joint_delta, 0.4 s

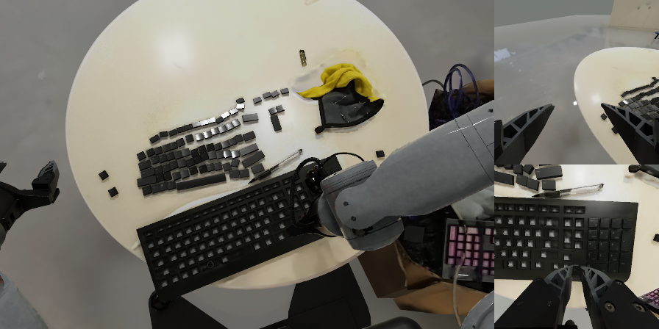R joints -163 41 124 -137 143 -4 -54, 247 -159 41, 19 1 -98, 9 -100 0, 13. L joints 91 -81 -116 -117 27 51 -62, 464 308 147, 79 -21 -57, -28 -96 -3, 79. Camera 105 24 798, 36 -11 -93, -30 -96 0

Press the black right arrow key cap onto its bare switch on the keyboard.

R519531464506511476531487
